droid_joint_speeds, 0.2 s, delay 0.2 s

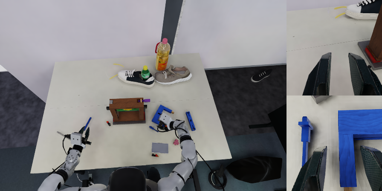R joints -59 -54 73 46 57 3 49, 372 -166 21, 37 62 -69, 85 -53 -2, 39. L joints -23 103 -64 -19 -86 -37 6, 320 252 151, 96 -20 -20, -21 -98 -3, 21. Camera 36 -40 1035, 47 -3 -88, -5 -100 1

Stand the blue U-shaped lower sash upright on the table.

[-0.01, 0.04, 0.00, 0.07, -0.01, -0.01, 0.02, 0.53, 0.00, 0.00, 0.00, 0.00, 0.00, 0.00, 0.00, 0.75]
